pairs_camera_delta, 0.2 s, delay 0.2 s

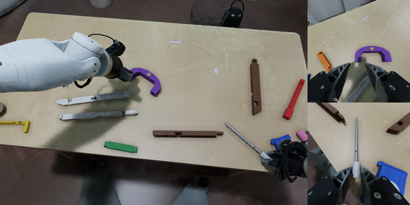R 369 181 719, -29 8 95, 73 -62 27, 17. L -104 -109 779, 29 0 96, 80 55 -24, 38. Camera 745, 0 -41 -91

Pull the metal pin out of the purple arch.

R: position x=-2 y=+2 z=+2 rotation rx=-0.5 ry=+0.2 rz=-0.1 grip=+14 | L: rotation rx=+0.0 ry=+0.1 rz=+0.0 grip=+1
